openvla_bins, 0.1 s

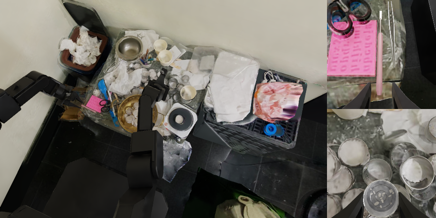R -7 -109 1097, 25 -28 93, 90 41 -12, 37. L -403 -21 1087, 60 48 64, -43 87 -24, 24. Camera 1062, 0 -27 -96

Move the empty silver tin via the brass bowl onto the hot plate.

128 128 128 128 128 128 79 128 129 129 128 128 128 64
